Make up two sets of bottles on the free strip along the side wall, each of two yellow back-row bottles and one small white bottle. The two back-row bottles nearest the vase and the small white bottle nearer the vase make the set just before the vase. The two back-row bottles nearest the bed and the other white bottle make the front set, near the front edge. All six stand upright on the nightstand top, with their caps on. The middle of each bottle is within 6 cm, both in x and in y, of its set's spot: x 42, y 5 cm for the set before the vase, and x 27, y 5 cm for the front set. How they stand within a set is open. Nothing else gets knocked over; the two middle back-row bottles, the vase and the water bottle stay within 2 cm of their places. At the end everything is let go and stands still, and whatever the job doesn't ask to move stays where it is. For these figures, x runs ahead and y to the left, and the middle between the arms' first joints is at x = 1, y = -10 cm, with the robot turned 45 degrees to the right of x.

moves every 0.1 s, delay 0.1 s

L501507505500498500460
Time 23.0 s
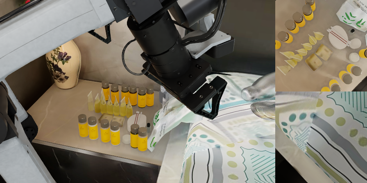C532 R526578369544586526551501414098 L477579451542588523548500412098

L502513510500497500460
L502520514500490500461
L501523517500484500478
L498522517500478500490
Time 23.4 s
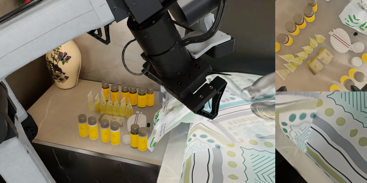C532 R526578369544586526551501414098 L479585454541588524552500414043

L496518515501474500500
L496515514501472500500
L497514514502471499500
L497514515502470499500
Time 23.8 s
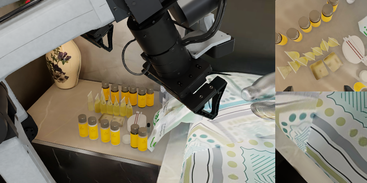C532 R526578369544586526551501414098 L479592459533589532571500429038

L496516515502470500500
L497517516501470500500
L498519517501470501500
L498520517502470501500
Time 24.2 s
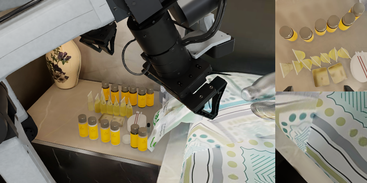C532 R526578369544586526551501414098 L479597462524588540586500449038

L498519517502470500500
L497519517502470500500
L498518517503470500500
L498519516503471500500
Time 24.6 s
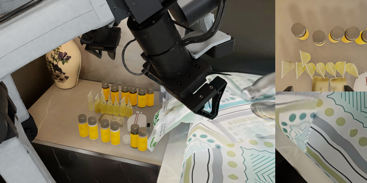C532 R526578369544586526551501414098 L479604468509589545598501479038

L498518515503471500500
L498517516504471500500
L499516516504471500500
L500513516504471499500
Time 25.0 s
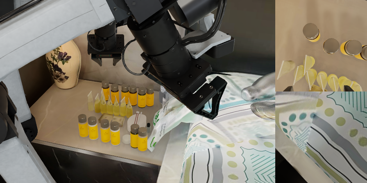C532 R526578369544586526551501414098 L478611471496589545600503504038

L501510517505471498500
L501509518506471498500
L500511519506472498500
L500505515506480498500
